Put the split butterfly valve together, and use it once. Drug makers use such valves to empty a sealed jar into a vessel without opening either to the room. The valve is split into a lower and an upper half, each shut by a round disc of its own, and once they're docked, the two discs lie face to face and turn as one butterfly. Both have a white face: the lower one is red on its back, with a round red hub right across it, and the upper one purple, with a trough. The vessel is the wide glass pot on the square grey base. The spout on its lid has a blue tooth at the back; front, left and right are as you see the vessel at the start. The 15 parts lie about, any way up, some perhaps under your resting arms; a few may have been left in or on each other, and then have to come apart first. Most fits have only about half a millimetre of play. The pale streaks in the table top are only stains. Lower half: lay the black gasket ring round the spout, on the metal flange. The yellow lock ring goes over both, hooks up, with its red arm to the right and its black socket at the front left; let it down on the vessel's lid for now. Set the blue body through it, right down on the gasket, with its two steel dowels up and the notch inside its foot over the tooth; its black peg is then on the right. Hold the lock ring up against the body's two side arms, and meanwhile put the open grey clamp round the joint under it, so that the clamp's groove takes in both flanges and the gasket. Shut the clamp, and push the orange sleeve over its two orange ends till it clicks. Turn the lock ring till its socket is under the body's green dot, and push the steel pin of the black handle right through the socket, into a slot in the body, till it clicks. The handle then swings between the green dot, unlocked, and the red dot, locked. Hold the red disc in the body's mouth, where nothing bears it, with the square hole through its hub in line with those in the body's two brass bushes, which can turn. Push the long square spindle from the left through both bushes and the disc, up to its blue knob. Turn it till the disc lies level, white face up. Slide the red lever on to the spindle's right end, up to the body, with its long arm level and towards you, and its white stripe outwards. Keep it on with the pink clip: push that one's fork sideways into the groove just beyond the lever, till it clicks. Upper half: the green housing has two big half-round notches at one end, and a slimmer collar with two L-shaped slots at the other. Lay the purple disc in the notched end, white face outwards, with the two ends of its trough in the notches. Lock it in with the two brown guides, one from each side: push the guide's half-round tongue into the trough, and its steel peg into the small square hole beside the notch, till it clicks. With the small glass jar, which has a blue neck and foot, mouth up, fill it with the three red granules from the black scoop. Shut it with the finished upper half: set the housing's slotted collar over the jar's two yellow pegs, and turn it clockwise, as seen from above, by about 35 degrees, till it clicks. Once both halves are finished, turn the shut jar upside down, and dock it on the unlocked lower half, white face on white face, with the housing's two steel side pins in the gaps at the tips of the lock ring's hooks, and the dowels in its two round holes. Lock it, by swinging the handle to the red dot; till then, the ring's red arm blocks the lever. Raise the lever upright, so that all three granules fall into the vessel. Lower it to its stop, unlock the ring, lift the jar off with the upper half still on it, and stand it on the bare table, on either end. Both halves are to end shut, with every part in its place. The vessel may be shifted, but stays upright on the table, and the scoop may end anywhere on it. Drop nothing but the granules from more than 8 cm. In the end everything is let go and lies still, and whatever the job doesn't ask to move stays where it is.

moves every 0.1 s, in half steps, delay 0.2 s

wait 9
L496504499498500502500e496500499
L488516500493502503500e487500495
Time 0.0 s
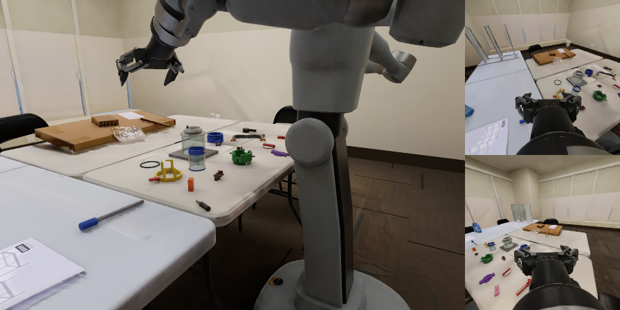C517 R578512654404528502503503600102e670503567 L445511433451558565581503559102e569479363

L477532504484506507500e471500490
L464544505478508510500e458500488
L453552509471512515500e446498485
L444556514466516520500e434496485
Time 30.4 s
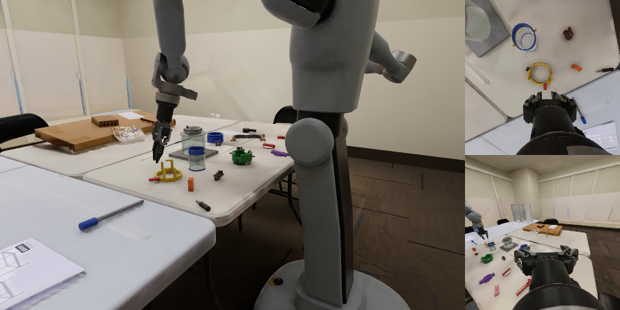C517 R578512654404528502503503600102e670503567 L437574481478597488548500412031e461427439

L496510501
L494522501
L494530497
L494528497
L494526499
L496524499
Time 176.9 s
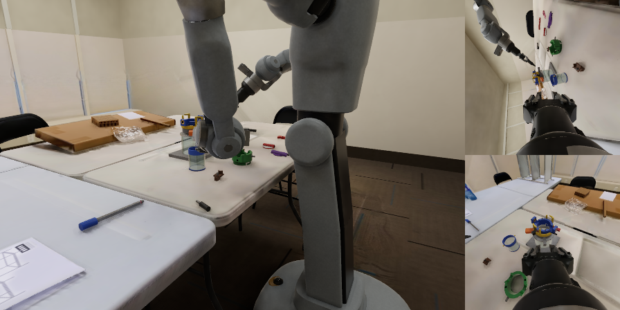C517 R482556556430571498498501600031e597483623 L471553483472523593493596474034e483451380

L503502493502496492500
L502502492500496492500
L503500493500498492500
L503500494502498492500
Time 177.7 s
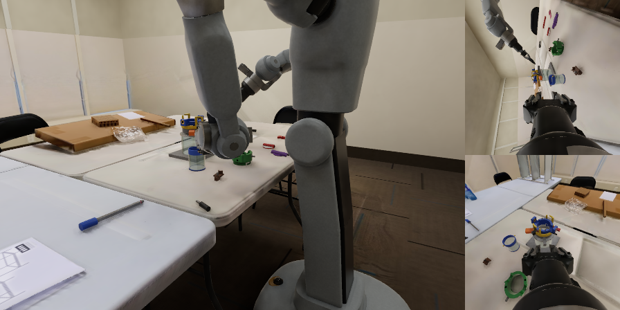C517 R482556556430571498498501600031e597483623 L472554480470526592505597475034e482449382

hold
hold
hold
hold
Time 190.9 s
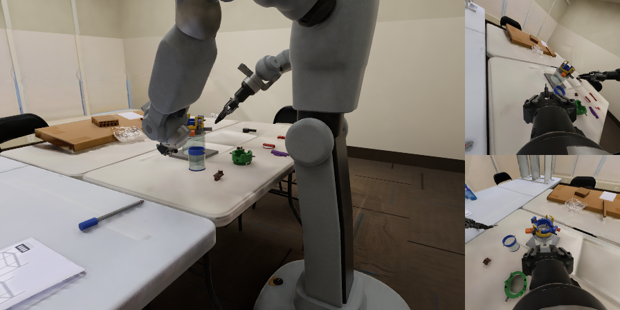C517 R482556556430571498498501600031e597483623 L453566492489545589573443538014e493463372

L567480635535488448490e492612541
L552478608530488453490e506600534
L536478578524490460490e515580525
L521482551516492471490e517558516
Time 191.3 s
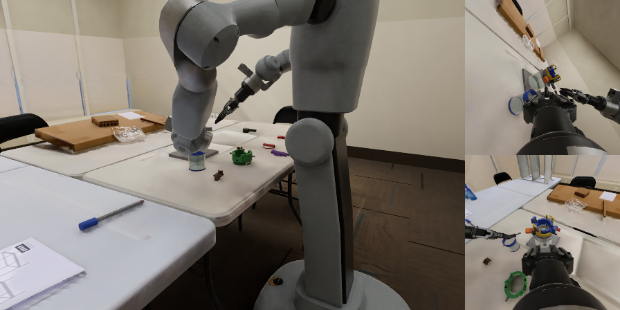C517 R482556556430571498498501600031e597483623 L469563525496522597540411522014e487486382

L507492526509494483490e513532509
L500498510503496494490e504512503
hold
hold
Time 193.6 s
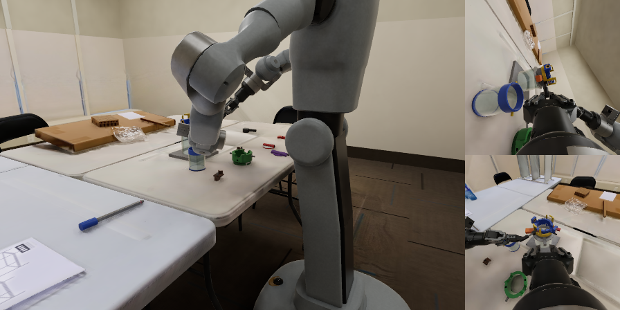C517 R482556556430571498498501600031e597483623 L473559538490514599522404515014e489499387

L493500507
L492500509
L493500507
L493502507
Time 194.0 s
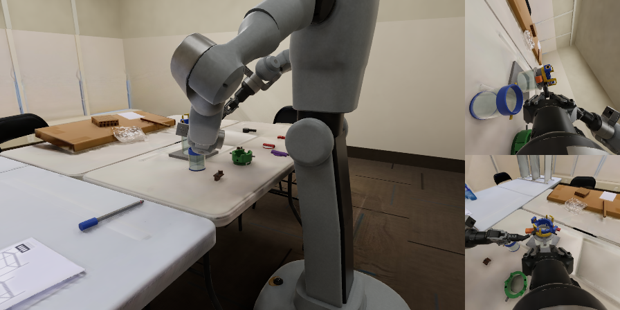C517 R482556556430571498498501600031e597483623 L472559540490514599522404515014e489500387

L493502507
L493502507
L493500505
L493502505
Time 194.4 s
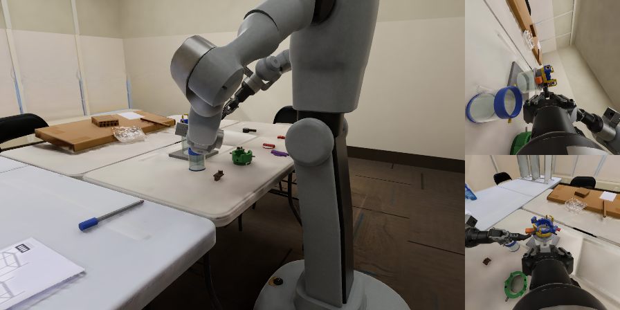C517 R482556556430571498498501600031e597483623 L471559541490513599522404515014e489501388

L493502507
L493502507
L493500505500498502490
L493500505
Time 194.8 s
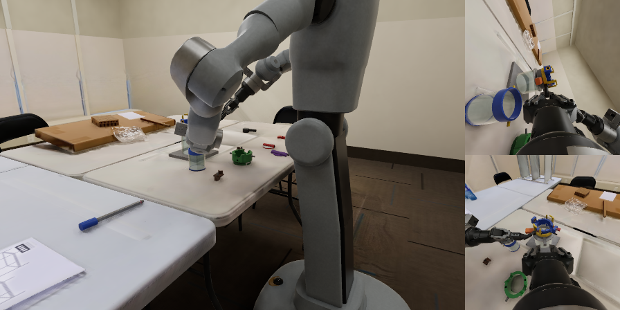C517 R482556556430571498498501600031e597483623 L471559542490513599522404515014e489502389

L500500500500500500490
L500500500
hold
hold
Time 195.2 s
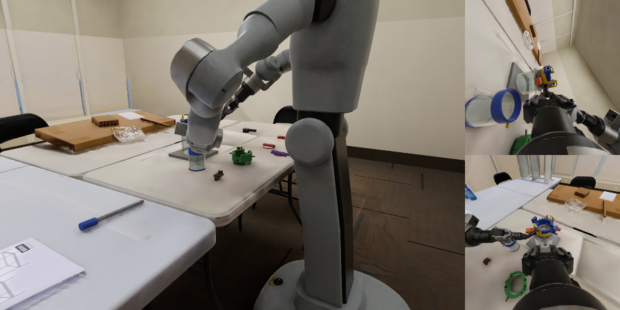C517 R482556556430571498498501600031e597483623 L470559542490513599522404515014e489502389

hold
L500500498
L503500496
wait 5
L500500500500498502490
hold
L500500502
L497502504
L497502506
L495500507
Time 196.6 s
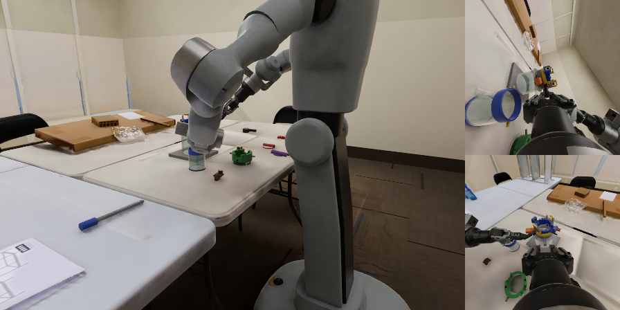C517 R482556556430571498498501600031e597483623 L470559542489513599523404516014e489502389

L493500505
L493500505
L495500503
L495500503
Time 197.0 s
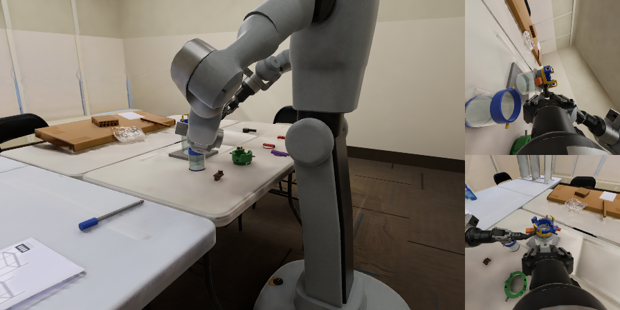C517 R482556556430571498498501600031e597483623 L470559543489513599523404516014e489502389

L496500501
L496500501
L496500501
L496500501
L496500501
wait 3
L496500499500504502490
L493500497500508502490
L491500494500512500490
L493500497500508500490
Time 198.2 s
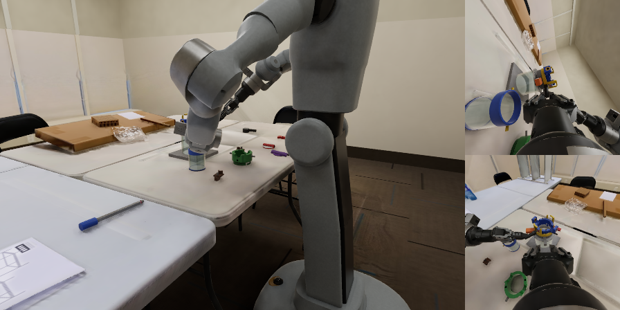C517 R482556556430571498498501600031e597483623 L470559543491514599523404515014e488502390

L494500497
hold
hold
hold
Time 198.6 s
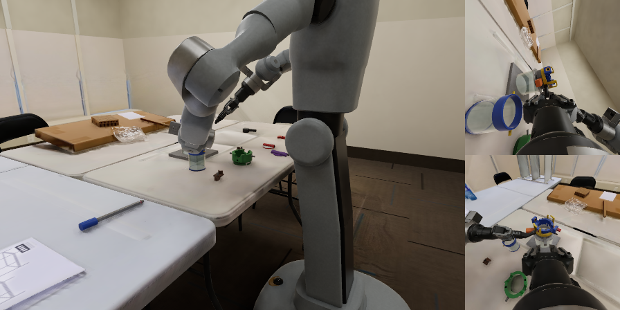C517 R482556556430571498498501600031e597483623 L469559542496514599524404514014e487501390

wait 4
R496488501 L500500500500500500521
R493478503 L500500500500500500521
R489468506 L500500500500500500518
R491468506 L502500500500502500505
R489468506
R489468506
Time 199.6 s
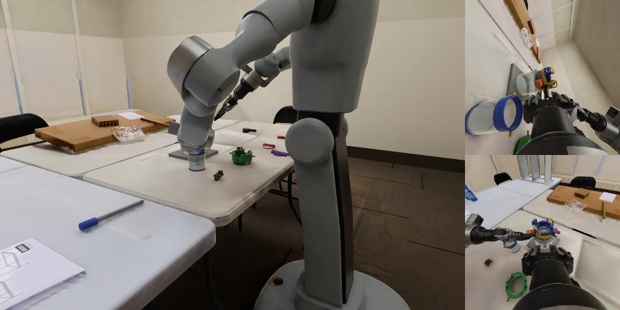C517 R481552556431572497498501600031e597481623 L468559542496514599524404514033e487501390

R484474511 L503500494
R477482514e485478503 L504498491
R475486515e481476504 L505500487
R473486515 L507500487
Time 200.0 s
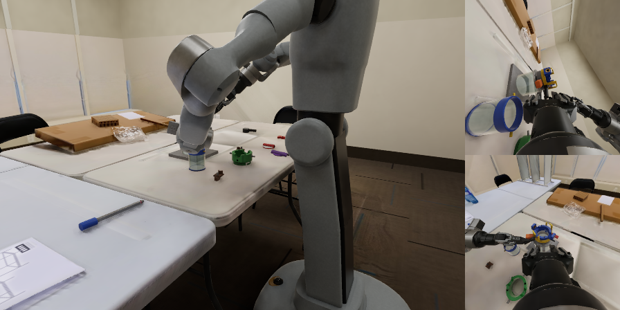C517 R478547558430572498498501600031e596479623 L468559541496514599525404514033e487501390

R475488513 L505500487
R475488515 L505498487
R484490509 L508500491
R482490509 L506494489
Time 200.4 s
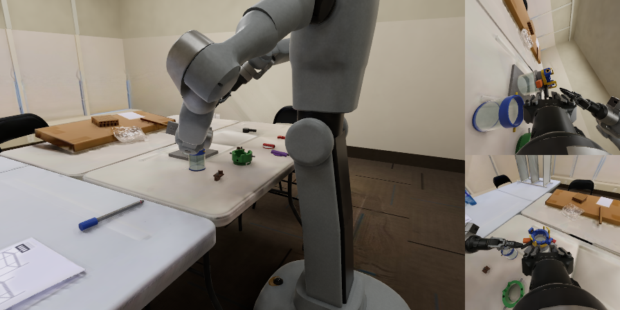C517 R474545561430572498498501600031e594476624 L468559539496514599525404514033e487499388

R478492510e481476502 L505488483
R473488515e479472502 L505486476
R472488517 L508486479
R475490515 L508486479
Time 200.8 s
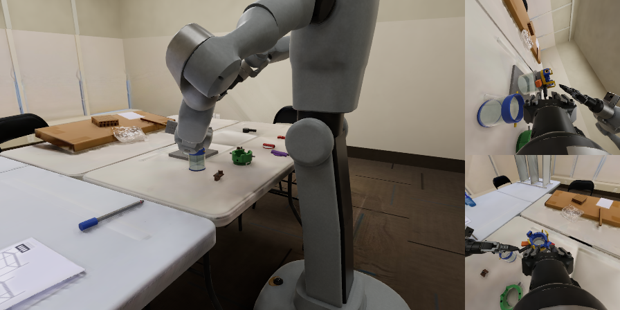C517 R470543563430572498498501600031e591474624 L468557536496514599525404514033e488496386

R475490515 L506484479
R482492511 L505490487
R491496502e487478502 L505484497
Re487474502 L504474501
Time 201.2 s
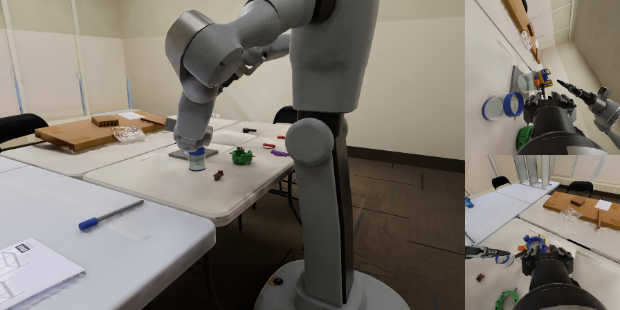C517 R465542566430572498498501600031e589471624 L468555531496514599525404514033e488492383

L504470501
L504468501
L506468501
L504468503
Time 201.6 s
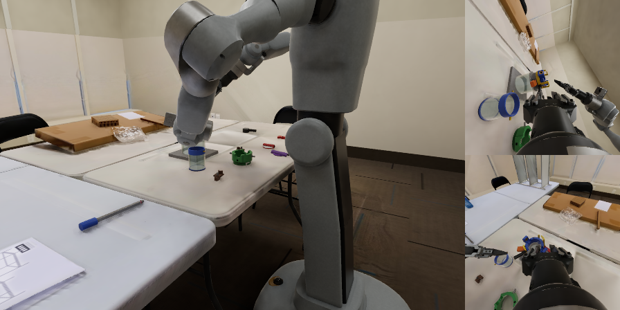C517 R465541566430572498498501600031e588468624 L468550531496514599525404514033e488489381

Re492480500 L506470503
Re492478500 L506478501
L506480501500500500540
L504480503500500500540
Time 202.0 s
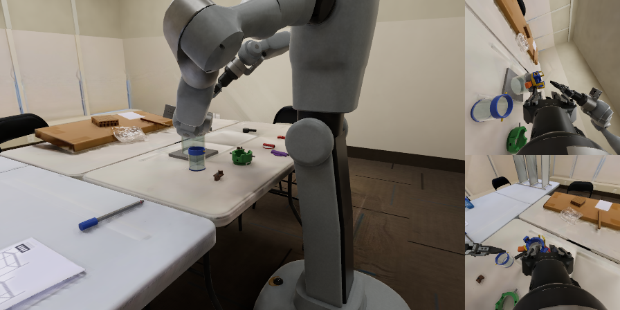C517 R465541566430572498498501600031e587466624 L468544531496514599525404514033e488485380

L502478502500500500531
L502482500500500500513
Re494486499 L504484501
Re494482501 L504486503
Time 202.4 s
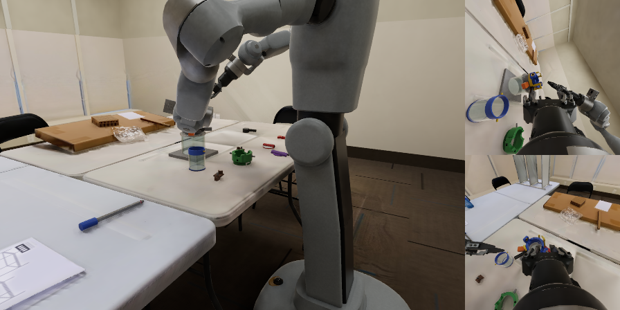C517 R465541566430572498498501600031e587465624 L468541531496514599525404514073e488483379

L504486503
L504488501
L504488501
L502490500
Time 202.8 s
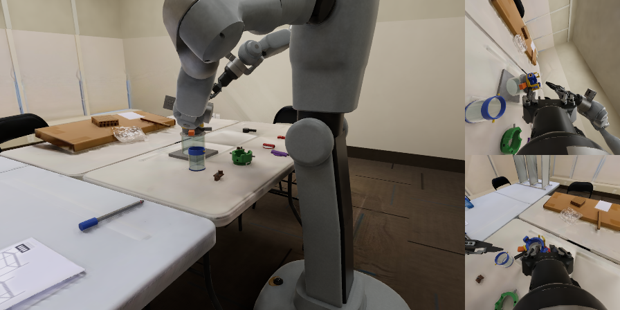C517 R465541566430572498498501600031e586463624 L469538531495514599525404514075e489481378

L504490501
L504490501
Re494488499 L504490503
Re494486499 L502490502
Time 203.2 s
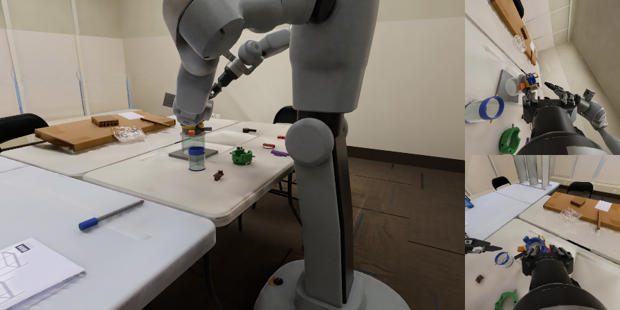C517 R465541566430572498498501600031e586463624 L469536531496514599525404514075e489480378

L504490501
L504490501
L504490501
L502490500
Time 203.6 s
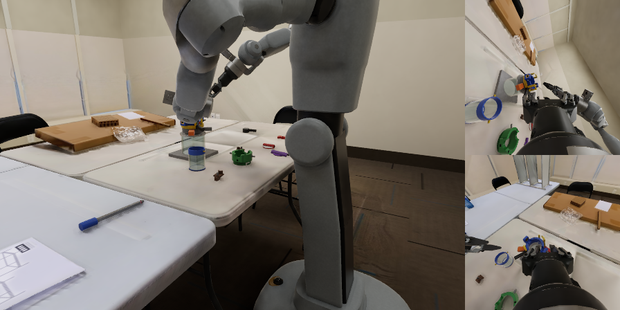C517 R465541566430572498498501600031e585461624 L469534531496514599525404514075e489479377

L502494500
L504498503
L504500503
L504498501
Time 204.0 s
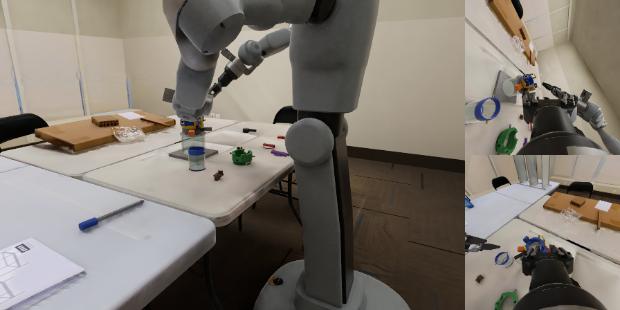C517 R465541566430572498498501600031e585461624 L469533531496514599525404514075e489479377

L504498501
hold
L507502505e497506504
L521514518500506502500e494518511
L544530535498514508500e485536524
L564546549495520513500e478550539
L581556565495526517500e471560553
L599562576493532523500e462566570
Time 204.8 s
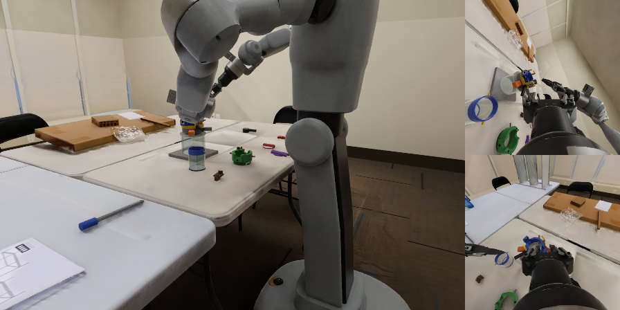C517 R465541566430572498498501600031e585461624 L475537536502514599530406513075e486483381

L614568583494538529500e456564587
L628572586495544536500e451558605
L632576585495546544500e448548618
L629578578496548550500e450534629
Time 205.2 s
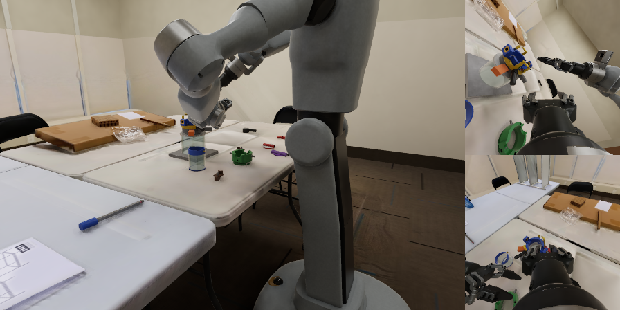C517 R465541566430572498498501600031e585461624 L497549552523521595551414506075e479496396

L625578569497550555500e453518637
L607578558501548559500e456502640
L588576548504546564500e463486637
L566572539506544564500e472476631
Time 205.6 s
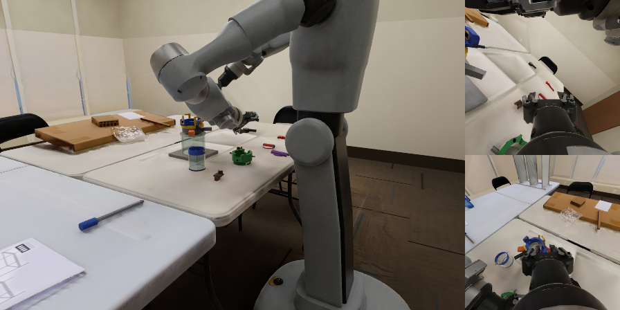C517 R465541566430572498498501600031e585461624 L523564568544535583579440483075e469502423

L546564534507542560500e481468621
L527556528506536552500e488466604
L512546523506528544500e494468584
L503534517506520534500e496472560
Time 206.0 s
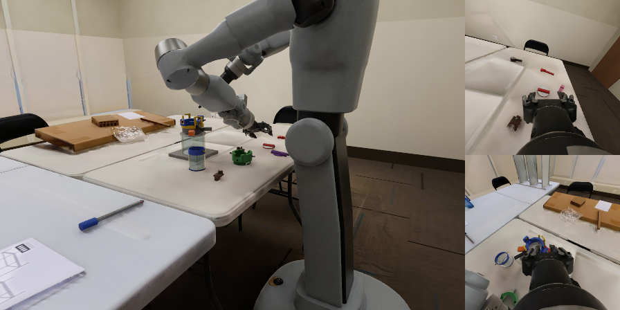C517 R465541566430572498498501600031e585461624 L537577577549552570587480454075e463498448

L500520508504512521500e499482536
L500510502500506508500e499494514
L500506498
hold
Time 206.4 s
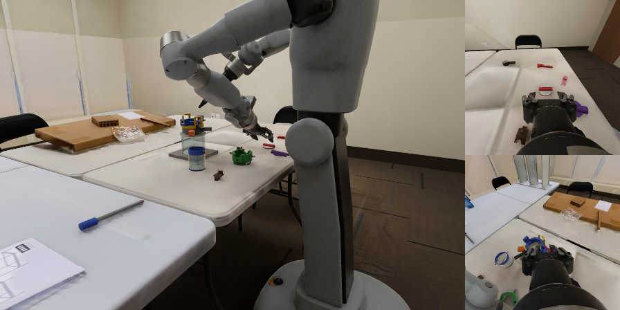C517 R465541566430572498498501600031e585461624 L538582580546560566582500443075e463493460

hold
hold
L505506505
L510512512498498500500
L511514514
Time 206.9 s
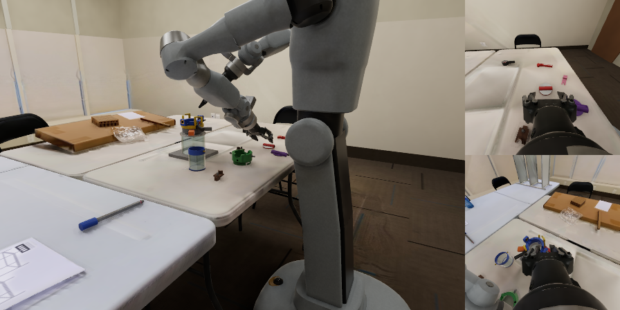C517 R465541566430572498498501600031e585461624 L537583580546560566582500443075e463493461

L508512514
L504512513500498502500
L504510513
L506508509
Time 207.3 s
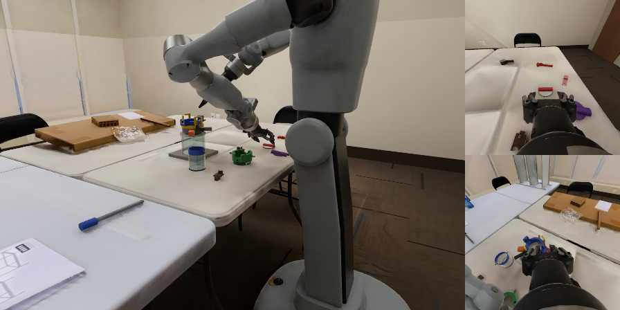C517 R465541566430572498498501600031e585461624 L539585583545561565582500443075e464495463

L504508509
L504508509
L505506507
L503506507e507516497
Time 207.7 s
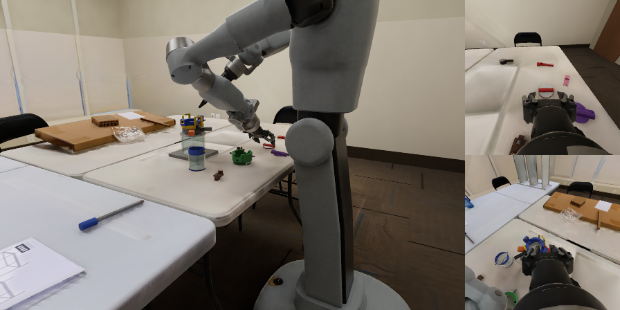C517 R465541566430572498498501600031e585461624 L541587584545561565582500443075e466496465

L503506507e509518498
L505506505
L503506507
L505506507
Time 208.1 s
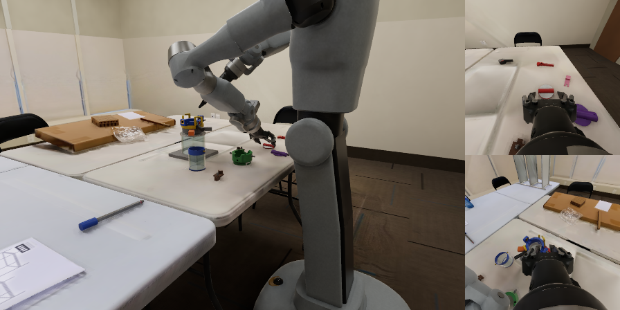C517 R465541566430572498498501600031e585461624 L541588586545561566583500444075e467499466

L504504503
L504504503
L505506505
L505506507e508518500
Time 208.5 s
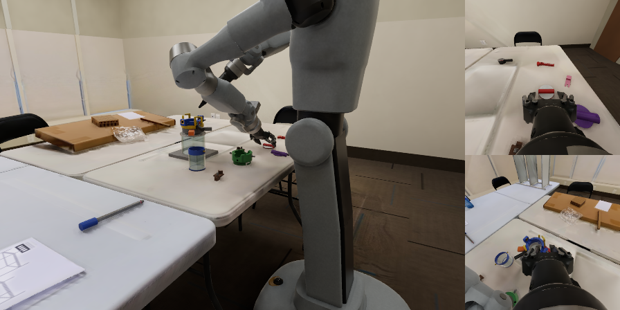C517 R465541566430572498498501600031e585461624 L542589587544561566583500444075e468500467

L505506507e509518498
L503504505
L502502502498500500460
L500500500498500500460
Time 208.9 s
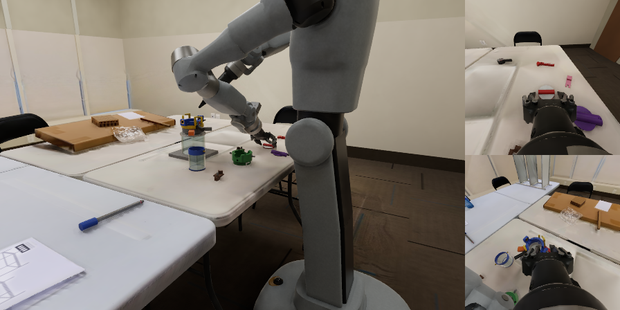C517 R465541566430572498498501600031e585461624 L543590588545561566583500444075e469502467

L500500500500500500460
L500500500500500500460
L500500500500500500460
L498500500500500500460
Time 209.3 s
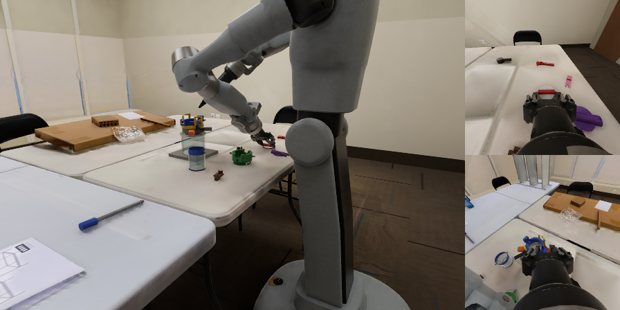C517 R465541566430572498498501600031e585461624 L543590588545561565583500444056e469502467

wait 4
R500496500506496501492 L500488500
R500492500509492504492 L500476500
R502492498511492504495 L502466502
R504494499511492504500 L502466502
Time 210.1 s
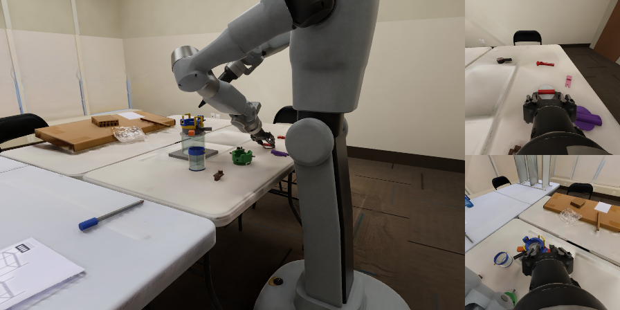C517 R464541566429571498496499600027e585461624 L543589588545562565583499444056e469501467

R504494499513492505500 L502466500
R504496499507494503500 L502476500
R504496499507494503500 L495478495504496501490e496506477
R502494500509494504500 L488480489506494501490e495508464
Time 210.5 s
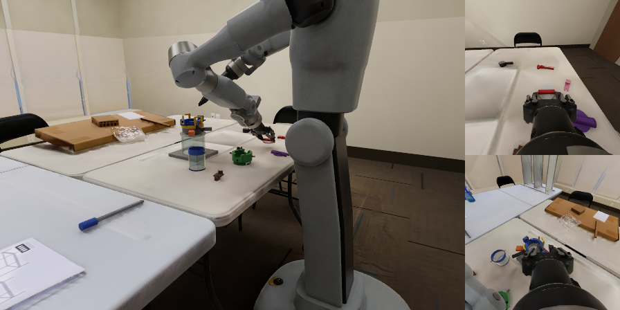C517 R465539566427568500491490599024e585460624 L543583588545562565583500444056e467499466

R504496499509492504500 L491480484506494499490
R504496501509492504500e500484500 L492476486508494500490
R506496501510494502500e498482500 L491476486508494500490
R502492498511494504500 L492476486507494497490
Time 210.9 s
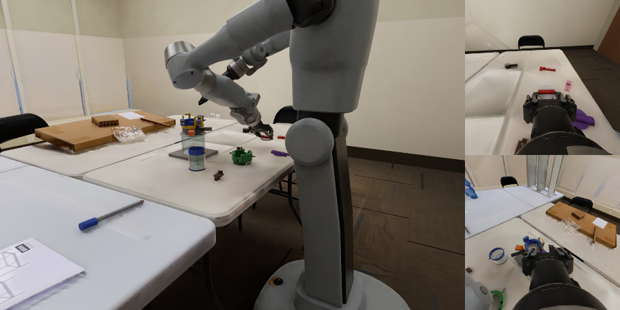C517 R465538566425566500486484598024e586459624 L539580586541559569585503447056e466499460

R503496496507494503500 L496482491504496499490
R505500497506494501500 L494486489506496499490
R502496498507494503500 L489484486508494500490
R504496499509494504500 L483486480508492500490
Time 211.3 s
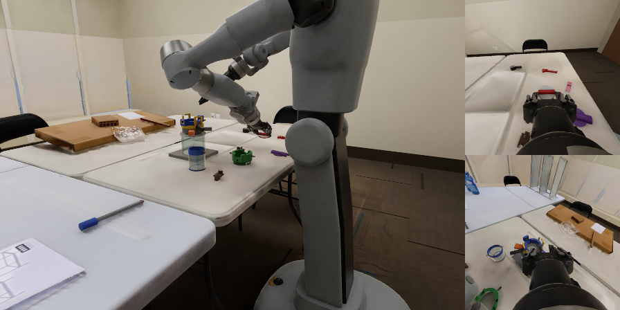C517 R465537566423564501483478596024e586457624 L537576584539556573587505451056e465499454

R506498499509494504500 L487486481508494500490
R504496501509494504500 L487488481508494500490
R504496501509494504500e498484500 L487488481508492500490
R504496499507494503500e498482500 L490488480508492500490
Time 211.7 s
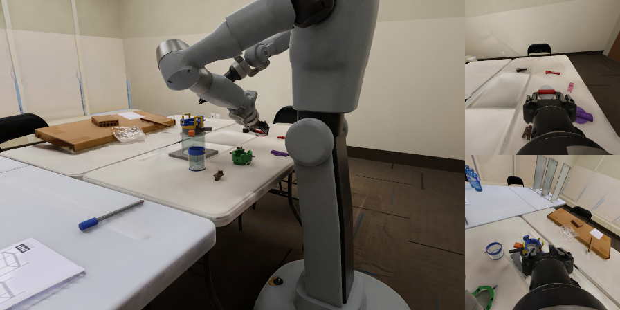C517 R465537565421562502479471593024e586456624 L532573581534552578589508456056e464499447

R505496497507494503500 L490488480508494500490
R505498497509494504500 L487488481509494498490
R505498497509492504500 L485488481509492498490
R505498497509492504500 L486488479506492499490
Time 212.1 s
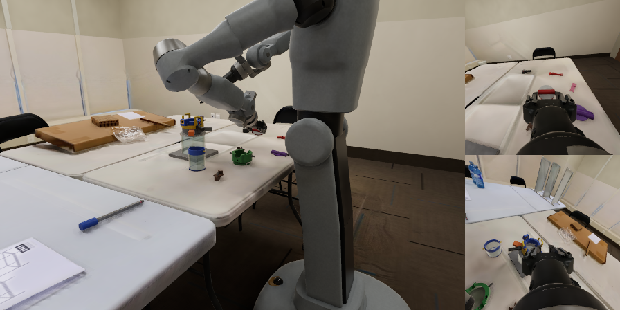C517 R466536565419559502476465590024e586454624 L528570577530547583592511461056e464499440

R504498499510494502500 L488488479506492499490
R506498499510494502500 L487486481508492500490
R505496497507494503500 L489490482508494500490
R505498497507494503500 L487488481508494500490
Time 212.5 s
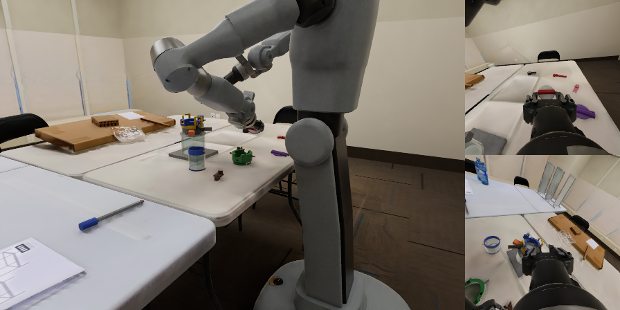C517 R466535565418557502473458586024e586453624 L524567574524542588594513468056e464499434

R504498499509494504500 L485488481508492500490
R507498497509494504500 L485488481508492500490
R507500497507494503500 L487488481508494500490
R506500499507494503500 L485488481508492500490
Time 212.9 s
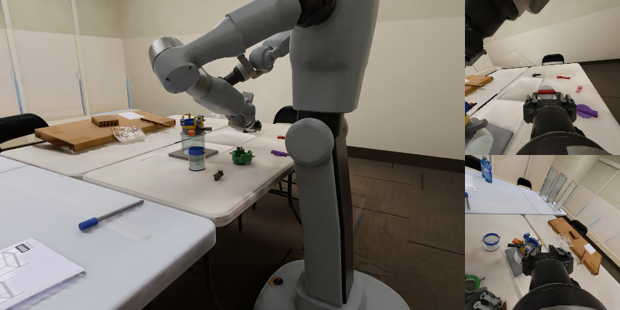C517 R467535564416554501470452582024e586453624 L520564571519536591595515474056e465498428

R504498499509494504500e496486497 L485490481507492497490
R505498497509494504500e494484497 L489490482507494497490
R505496497509494504500 L485488483508492500490
R505498497507494503500 L485488481508492500490
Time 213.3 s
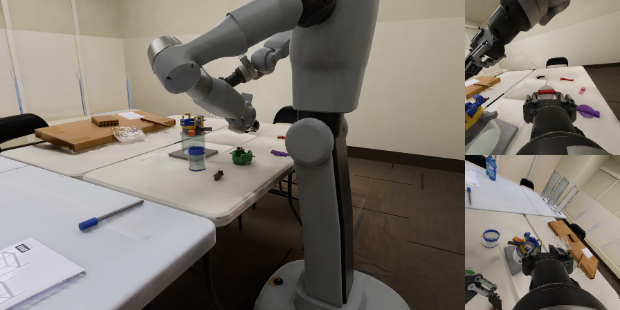C517 R468535564415552501468446578024e586452624 L516562567515531594597516480056e467498422

R505498497507494503500 L486490479508492500490
R507500497509494504500 L483488480508492500490
R507500497509494504500 L485490481506492499490
R507500497509494504500 L485488483508492500490
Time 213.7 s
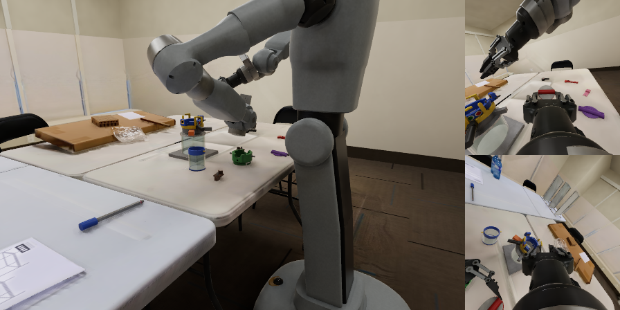C517 R468534564413550500466440573024e586450624 L511559564509525597597518487056e468498417

R505498497509494504500 L487488483508494500490
R505500497507494503500 L485490481506494499490
R505498497507494503500 L483488480508492500490
R507500497509494504500 L483488480508492500490
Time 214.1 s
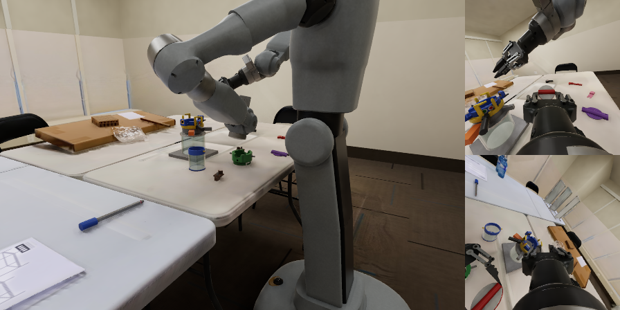C517 R469534563412547499465435567024e586450624 L508556560504519598598519493056e469497413

R507500497509492504500 L483490480509492498490
R507500497509494504500 L483488482508492500490
R505498497509494504500 L483490482508492500490
R505500495507494503500 L483488482508492500490
